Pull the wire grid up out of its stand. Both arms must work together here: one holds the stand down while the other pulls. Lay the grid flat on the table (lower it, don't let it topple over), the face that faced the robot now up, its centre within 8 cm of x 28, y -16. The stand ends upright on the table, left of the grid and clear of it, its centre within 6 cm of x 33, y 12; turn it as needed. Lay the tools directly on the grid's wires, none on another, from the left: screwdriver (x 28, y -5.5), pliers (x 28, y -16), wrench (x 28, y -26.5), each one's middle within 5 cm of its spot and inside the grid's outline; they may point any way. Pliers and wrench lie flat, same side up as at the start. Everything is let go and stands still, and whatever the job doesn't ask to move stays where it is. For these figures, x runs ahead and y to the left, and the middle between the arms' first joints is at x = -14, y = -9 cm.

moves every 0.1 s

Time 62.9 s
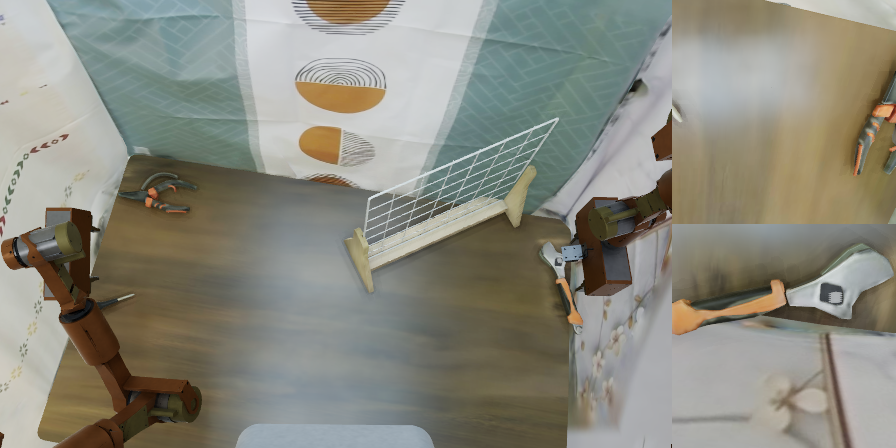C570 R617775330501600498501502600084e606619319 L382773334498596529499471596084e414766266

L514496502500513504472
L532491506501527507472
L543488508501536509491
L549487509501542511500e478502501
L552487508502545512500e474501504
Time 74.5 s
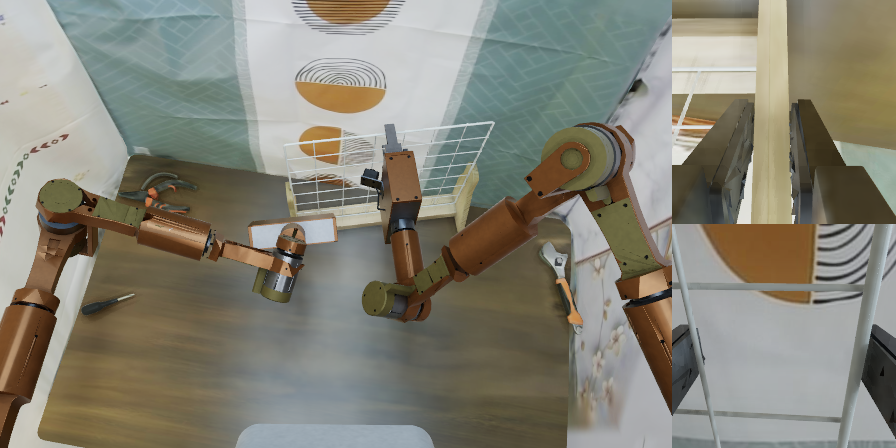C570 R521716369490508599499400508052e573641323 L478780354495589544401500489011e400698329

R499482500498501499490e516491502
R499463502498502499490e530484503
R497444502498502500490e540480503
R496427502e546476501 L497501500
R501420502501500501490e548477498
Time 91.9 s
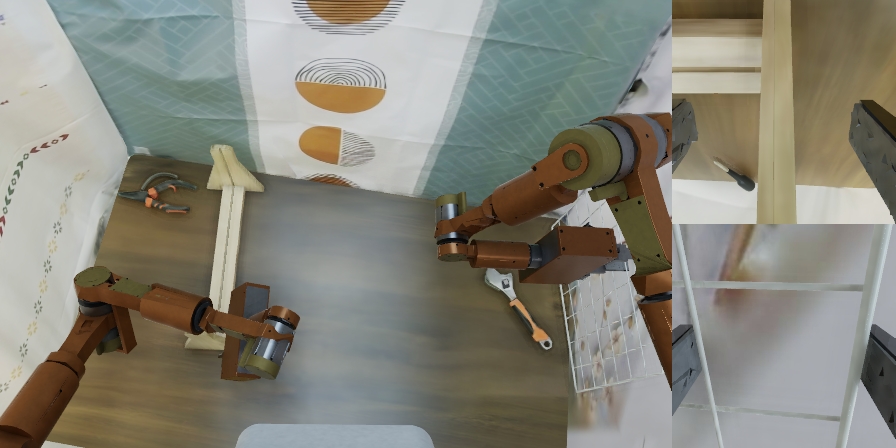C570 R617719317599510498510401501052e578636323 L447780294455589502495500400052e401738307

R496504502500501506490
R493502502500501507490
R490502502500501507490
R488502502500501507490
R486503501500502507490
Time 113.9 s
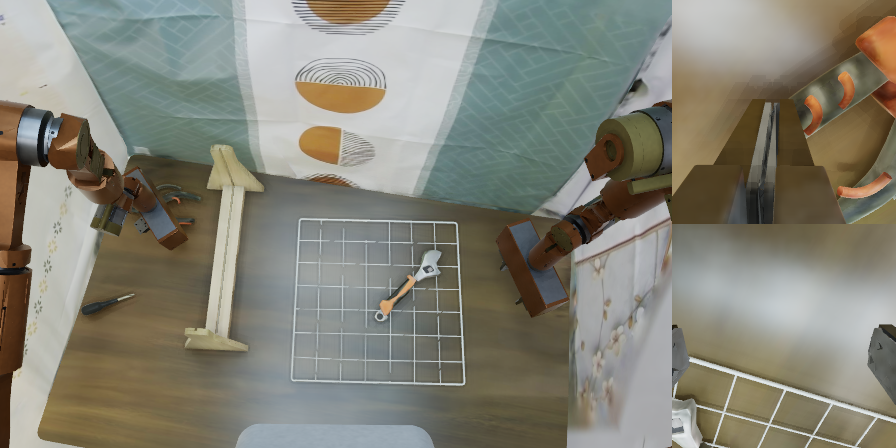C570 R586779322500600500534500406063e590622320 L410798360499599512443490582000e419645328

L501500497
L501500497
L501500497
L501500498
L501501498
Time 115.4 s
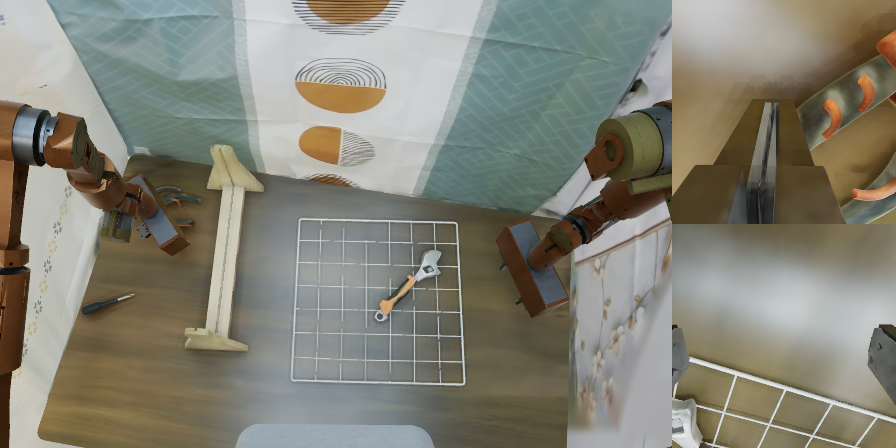C570 R586779322500600500534500406063e590622320 L411799357500599513443490581000e419645328

hold
L500500500
hold
hold
hold
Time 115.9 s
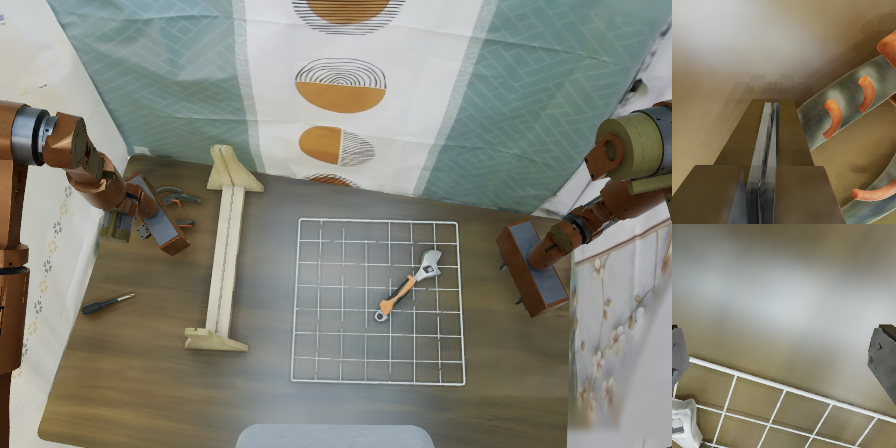C570 R586779322500600500534500406063e590622320 L411799357499599512443490581000e419644328

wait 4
L499492503499512501540
L499484505497524502540
L498480509496527502540
L497480510496529503540
L497481510497529503531e508491495
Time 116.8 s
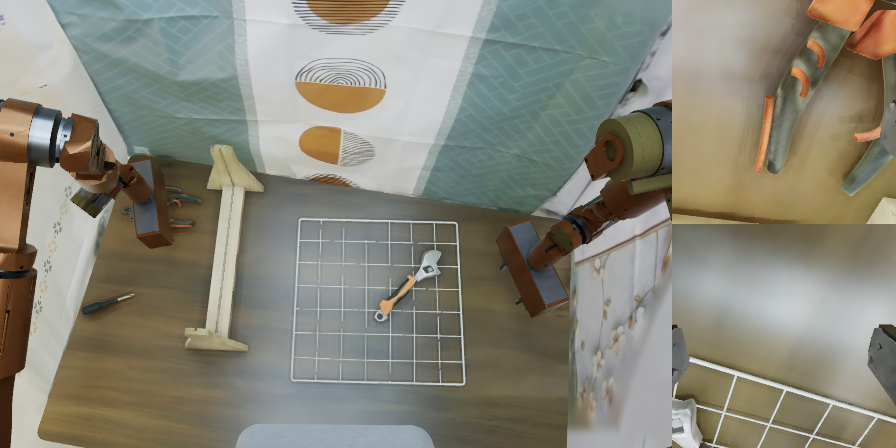C570 R586779322500600500534500406063e590622320 L410791359500600505485495599079e424641326

L497482512497529502509e502491497
L497487515496528502500
L495492517497526503500
L496496510498515502500
L499499503500503500500
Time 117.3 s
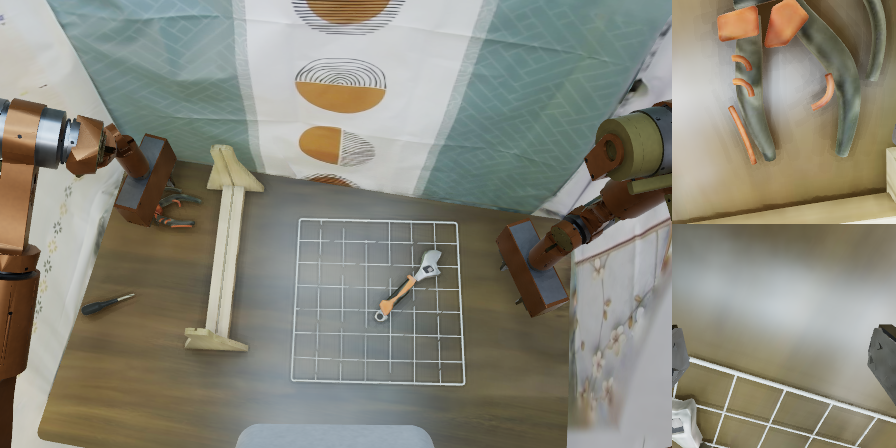C570 R586779322500600500534500406063e590622320 L408786366498600501526500597084e426640325

Le495498501
hold
hold
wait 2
L497507503
L494515506500498500500
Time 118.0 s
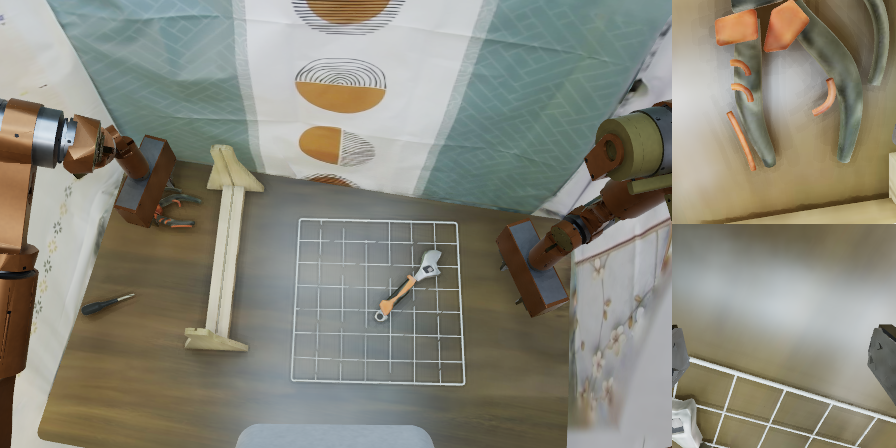C570 R586779322500600500534500406063e590622320 L407788366498600501526500597084e425642326

L494522506
L495525505500498500500
L497521501
L499516499
L500514500
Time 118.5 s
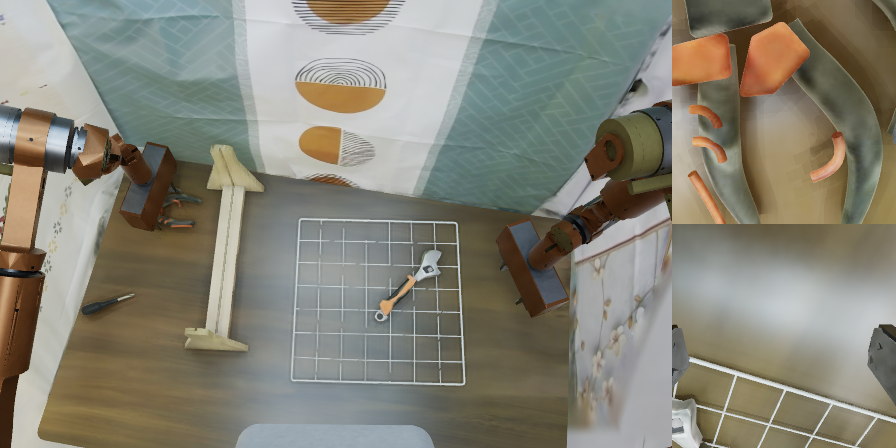C570 R586779322500600500534500406063e590622320 L406798368498600501524500597084e423651329

L500513500
L499507499500500500460
L499502499500500500460
L500500500500500500460
L500500500500500500460
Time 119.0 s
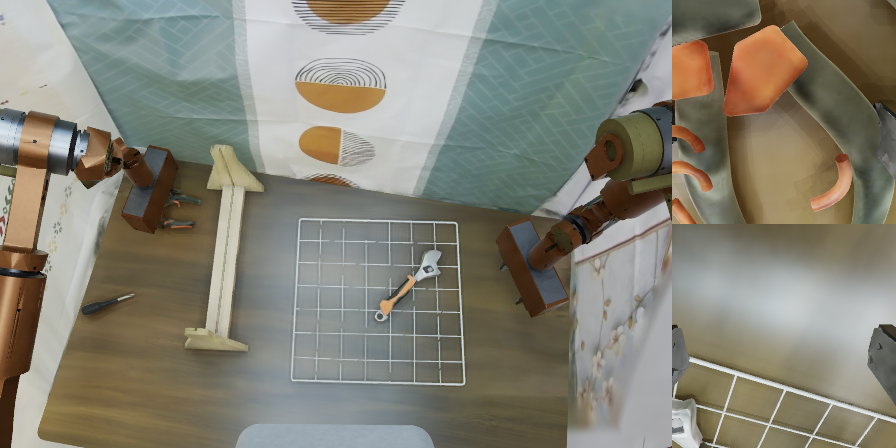C570 R586779322500600500534500406063e590622320 L406801368498600501523500597065e423653329

L500500500500500500460
L503488498
L505477495
L509474493
L512476491
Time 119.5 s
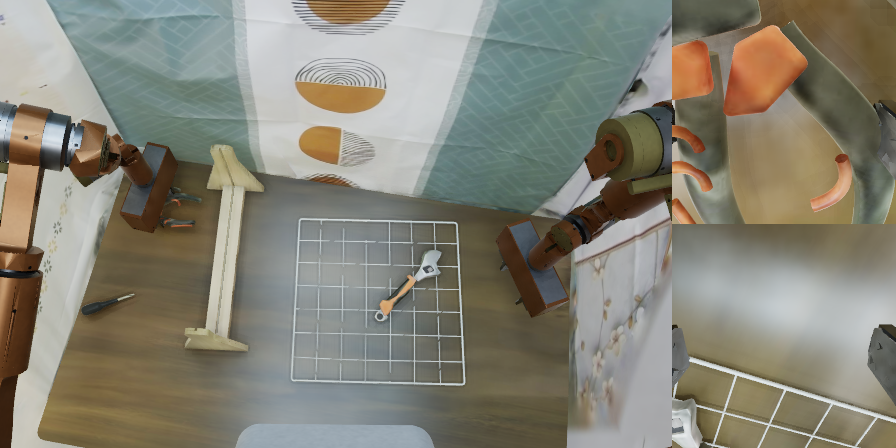C570 R586779322500600500534500406063e590622320 L408793365498600501523500597065e424647328

L507487494
L502497499e496495500
Le495498501
hold
hold
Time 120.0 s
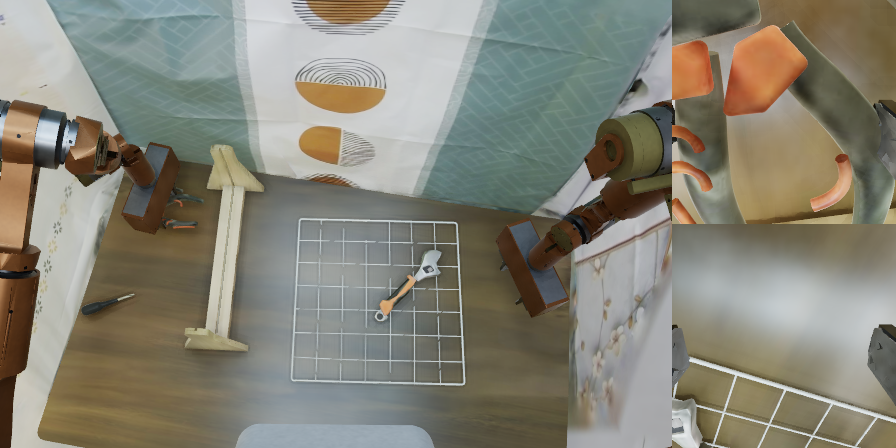C570 R586779322500600500534500406063e590622320 L410791364498600501523500597065e426643326

hold
L508498494500496500490
L516496489500493500490
L526494482500490500490
L532492477500486500490
L538491473500483500490
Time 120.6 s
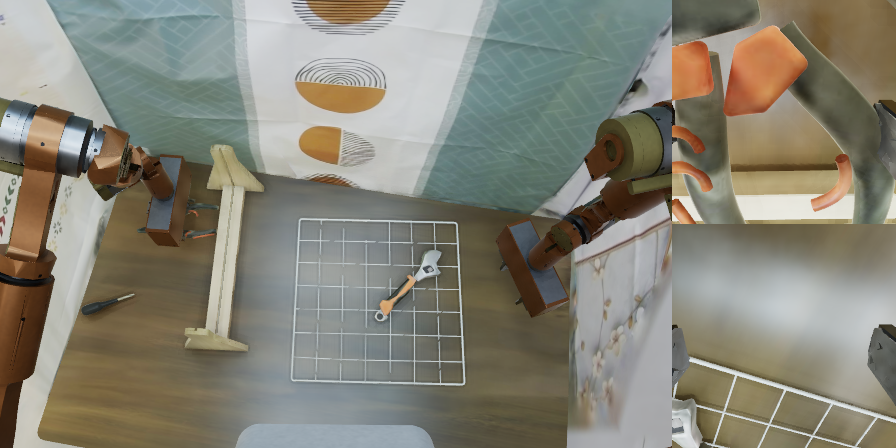C570 R586779322500600500534500406063e590622320 L422788355498600500503500600065e436639321

L542491471500482500490
L547492473500482501490
L548493476500482501490
L550497479500483500490e531496476
L551499483501482500490e524497479
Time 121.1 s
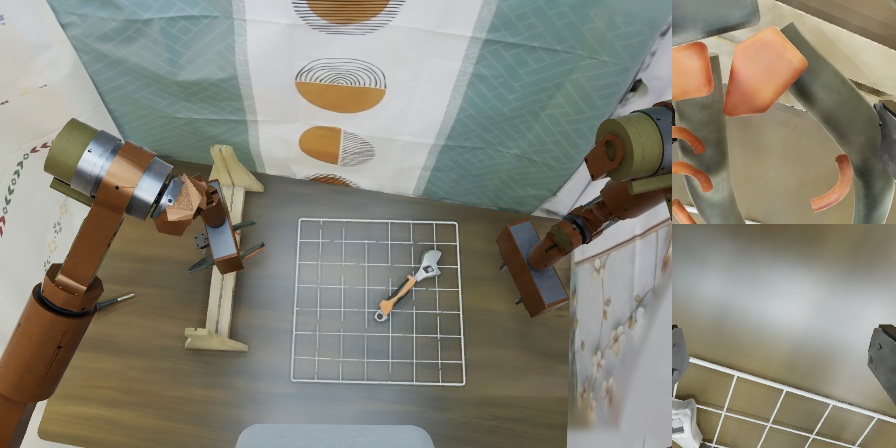C570 R586779322500600500534500406063e590622320 L447785341498600499466500594065e457636307

L552501486500482500490
L553503490500483500490
L553506493500483500490e528514477
L553507495500482500490e514511489
L552507495500482500490
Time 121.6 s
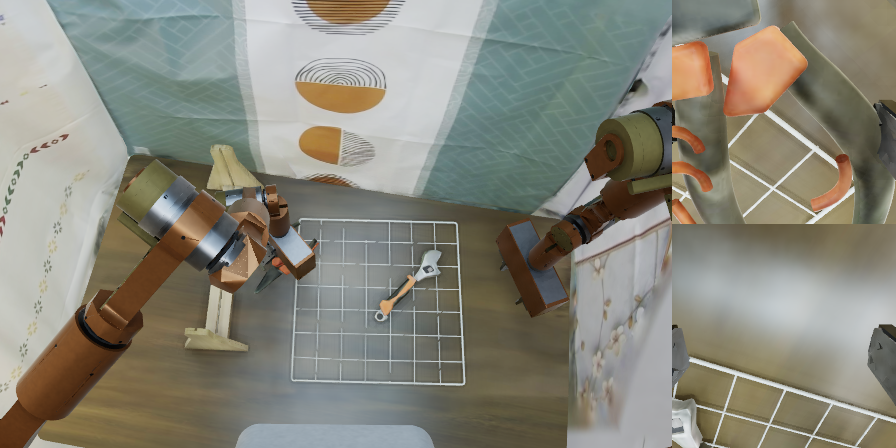C570 R586779322500600500534500406063e590622320 L476787338498600499434500575065e471642296

L552507495500483501490
L554508495500483500490e498513507
L554508495500483500490e497516509
L552507494500491500490
L550508493
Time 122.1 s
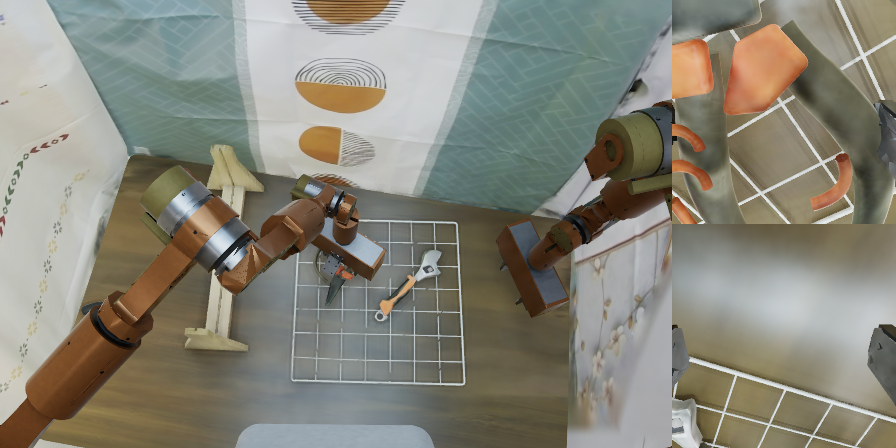C570 R586779322500600500534500406063e590622320 L505790336498600499417499556065e472651297

L540512496
L530518496
L517517498
L505517498
L501512499e492514510
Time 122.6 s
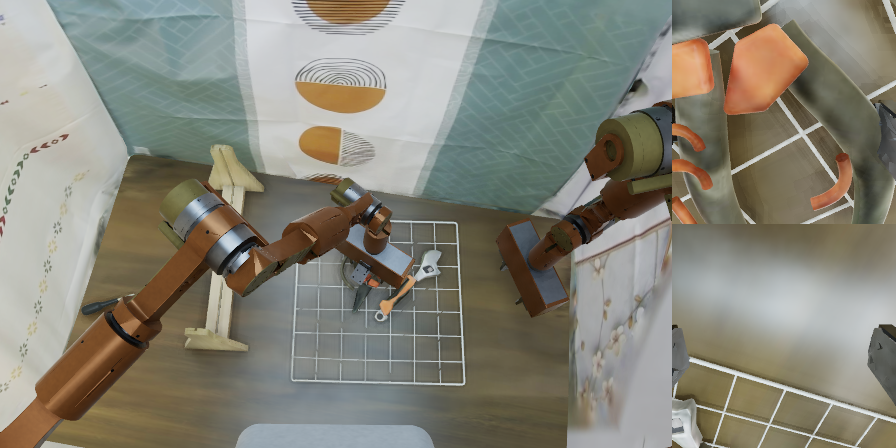C570 R586779322500600500534500406063e590622320 L517798334498600499417499556065e471663300

L500508499e490510511
L500505500
hold
hold
hold
hold
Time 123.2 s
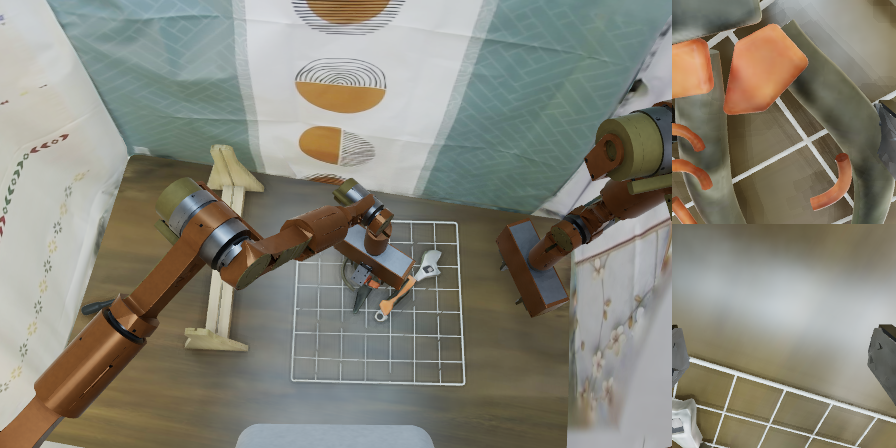C570 R586779322500600500534500406063e590622320 L517800334498600499417499556065e469666302

L500500500500500500514
L500500500500500500514
L500500500500500500508
hold
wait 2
L500488500
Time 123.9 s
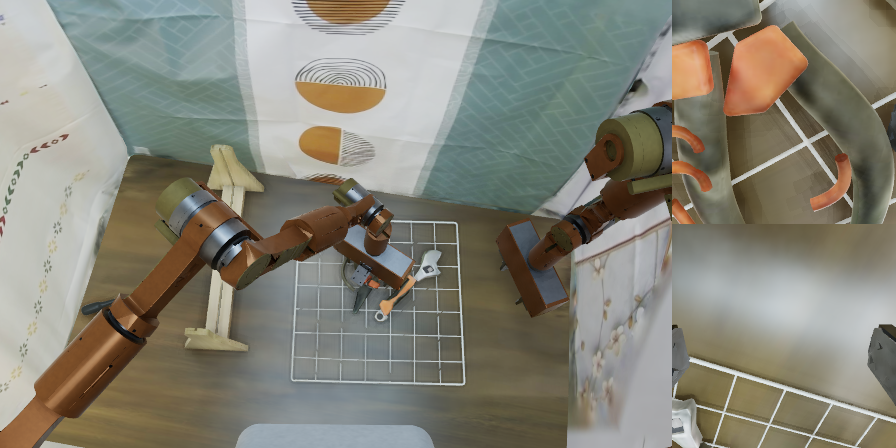C570 R586779322500600500534500406063e590622320 L517799334498600499417499556079e468664303

L500476500
L490469501500494500500
L481466502500488500500e482460510
L463474503501484499505e472459515
L447483504501483499505
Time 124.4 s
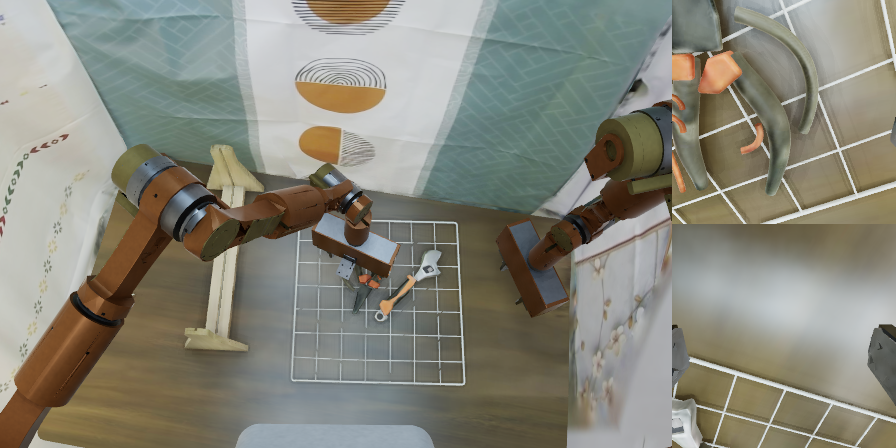C570 R586779322500600500534500406063e590622320 L505786334499600499408500540083e460647306

L443485505501482500500
L443487503501482500500
L444487503501483499500
L443488501500482499500
L455489503500485500500
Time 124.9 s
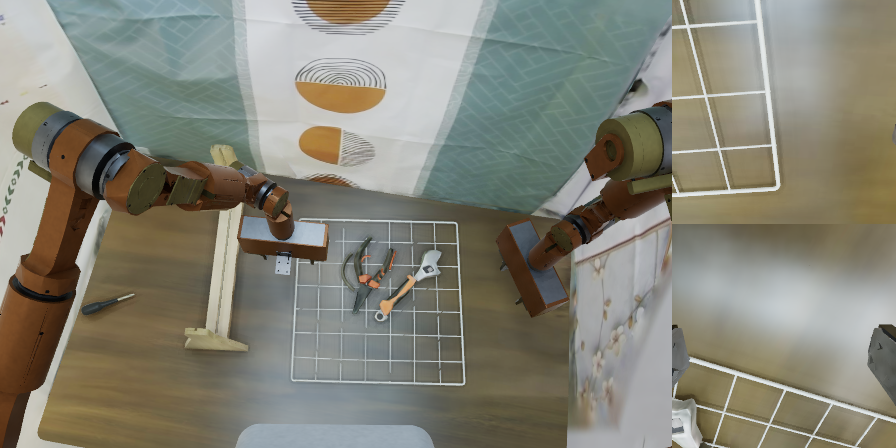C570 R586779322500600500534500406063e590622320 L474779335499600499400500508084e445631312

L467491503500490500500
L483496501500495500500
L496499500
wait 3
L499500501e499500500
L496501501501498500500e498500501
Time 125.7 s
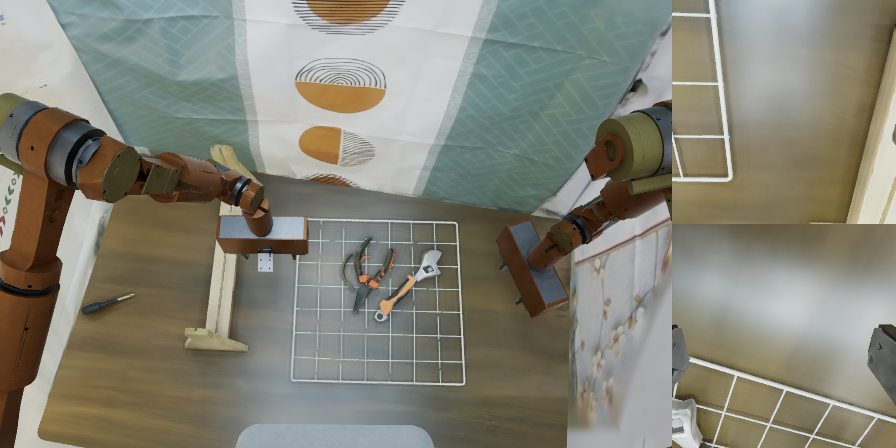C570 R586779322500600500534500406063e590622320 L467778336500600500400500500084e440628313

L492502501501495501500e497500502
L487502502500493502500e496500502
L482503502500491502500e495500503
L478504502500488503500e494501503
L475504502501487503500e494501504
